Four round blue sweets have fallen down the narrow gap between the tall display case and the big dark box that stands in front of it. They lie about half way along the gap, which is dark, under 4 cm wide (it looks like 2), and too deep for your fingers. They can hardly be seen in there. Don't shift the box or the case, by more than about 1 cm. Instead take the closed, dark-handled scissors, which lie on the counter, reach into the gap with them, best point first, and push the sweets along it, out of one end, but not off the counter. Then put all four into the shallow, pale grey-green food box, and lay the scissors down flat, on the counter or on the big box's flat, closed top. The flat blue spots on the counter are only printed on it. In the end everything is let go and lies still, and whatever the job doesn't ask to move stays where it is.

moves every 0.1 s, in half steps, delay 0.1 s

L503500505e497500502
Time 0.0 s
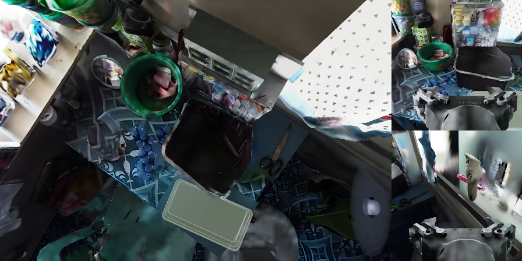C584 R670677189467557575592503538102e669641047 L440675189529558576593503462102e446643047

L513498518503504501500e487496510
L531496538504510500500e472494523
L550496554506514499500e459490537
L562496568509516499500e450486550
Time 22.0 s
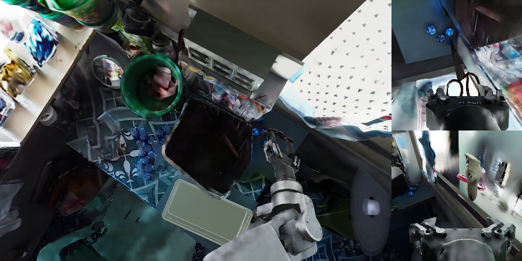C584 R670677189467557575592503538102e669641047 L549693259510567573419462545067e473586184

hold
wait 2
L483518514502502503490
L464536530503506505490
L460538530503504505490
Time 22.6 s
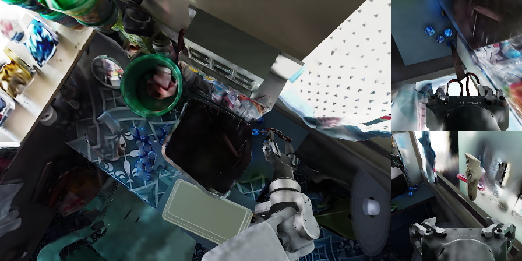C584 R670677189467557575592503538102e669641047 L548695261510567574421460547067e473587185

L476538518
L499544505
L513532490
L522508483499498498490
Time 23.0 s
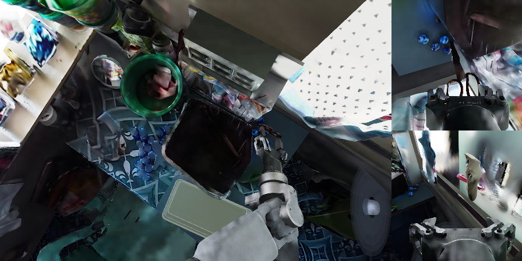C584 R670677189467557575592503538102e669641047 L544704263510567574422459548067e473592187

L531496478
L534496476500502496490
L514470488499502494490
L494444501498500492490
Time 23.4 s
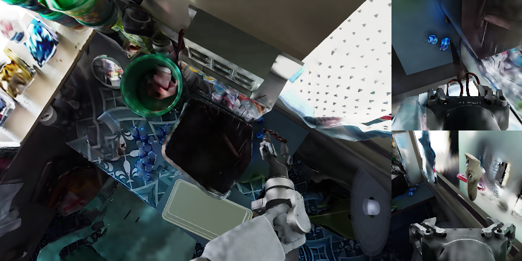C584 R670677189467557575592503538102e669641047 L549704259511567573422461548067e474592187

L483414491496500489490
L487404466493504488490
L496436472497504490490e462456455
L503476489e493480483
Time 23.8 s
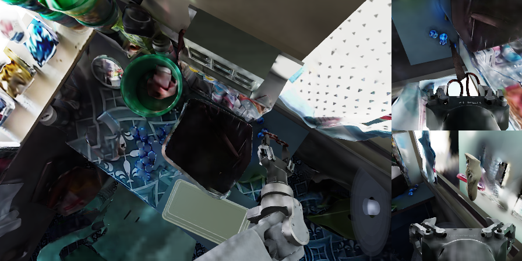C584 R670677189467557575592503538102e669641047 L546689256516569570420468550067e464584179

L500502496
hold
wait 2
L494500497496490489490
L487500494490482475490
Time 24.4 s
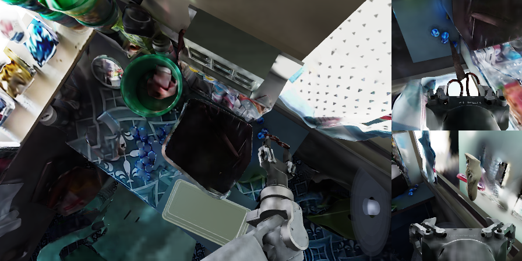C584 R670677189467557575592503538102e669641047 L546688255518569570419470550067e463582177

L482502492487478470490
L485502490486478469490
L487502489489478469490
L485500490489478469490
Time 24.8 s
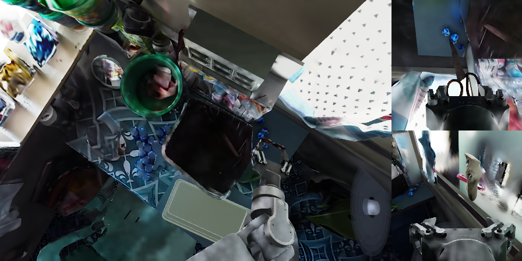C584 R670677189467557575592503538102e669641047 L542689253521571567408492538067e454587174

L484502488487478470490
L486500492487478470490
L486502492486480469490
L486502492488480468490
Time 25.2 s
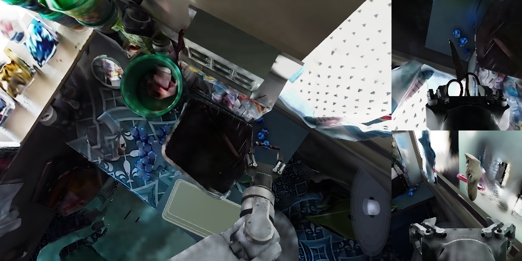C584 R670677189467557575592503538102e669641047 L539689251526572564404515522067e446592170

L482502492489478469490
L484502488487478470490e468520472
L485500490487478470490e471520473
L483502491487478470490
